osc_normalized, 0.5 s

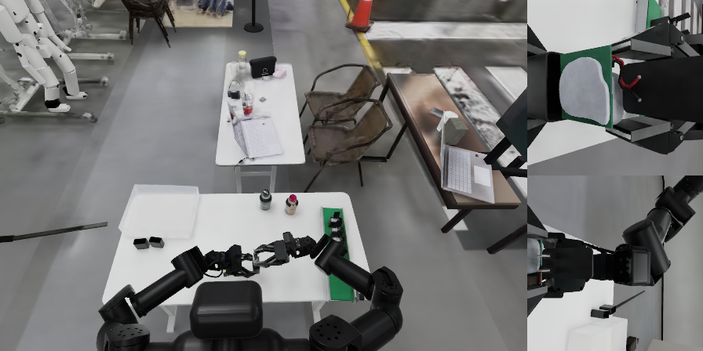R 387 -81 201, -9 95 -29, 100 10 1, 46. L 387 -61 105, 6 -85 -52, -100 -7 0, 56. Camera -62 -56 1307, 62 -4 -78, -3 -100 3

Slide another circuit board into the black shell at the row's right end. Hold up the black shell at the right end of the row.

[0.002, -0.003, -0.088, 0.000, 0.000, 0.000, 1.00, 0.000, 0.000, 0.000, 0.000, 0.000, 0.000, 0.73]
